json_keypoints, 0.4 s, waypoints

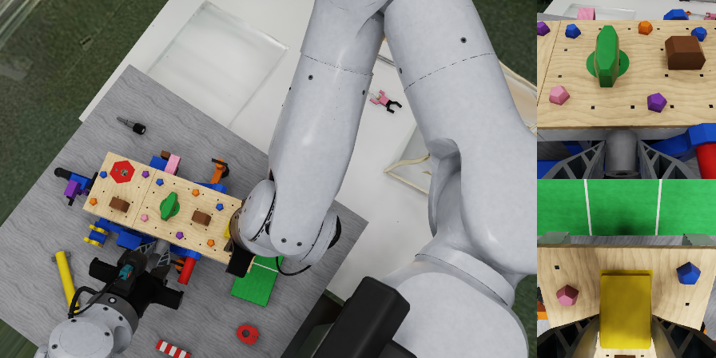R 251 -75 255, 30 10 -95, -25 97 2, 28. L 334 17 231, 17 -69 -70, -97 -24 0, 20. Camera 124 22 1240, 13 -19 -97, -83 -56 0
{"right": {"points": [214.9, -86.4, 368.8, 256.9, -97.8, 254.4, 244.8, -51.6, 255.4]}, "left": {"points": [313.9, 100.4, 315.4, 315.0, 12.5, 231.3, 353.9, 22.2, 231.3]}}

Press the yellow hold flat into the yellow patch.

{"right": {"points": [214.3, -87.2, 364.1, 257.0, -104.6, 249.3, 242.0, -46.4, 250.7]}, "left": {"points": [313.9, 100.2, 315.8, 309.7, 10.7, 231.7, 360.6, 23.7, 231.8]}}
